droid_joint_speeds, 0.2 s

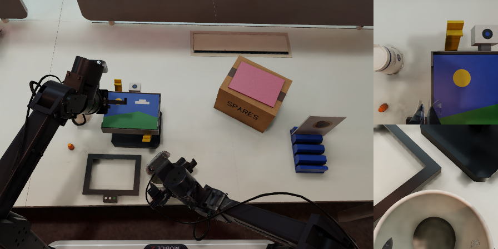R joints 57 88 45 -1 9 5, 246 10 66, 52 50 -69, 71 -70 2, 69. L joints -23 99 107 -68 -11 -17, 410 173 212, 48 -3 -88, -4 -100 1, 6. Camera 8 -11 957, 41 -6 -91, -2 -100 6

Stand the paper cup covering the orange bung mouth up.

[-0.01, 0.01, 0.02, -0.02, -0.01, 0.00, 0.21, 0.00, 0.02, 0.03, -0.02, -0.01, -0.03, 1.00]
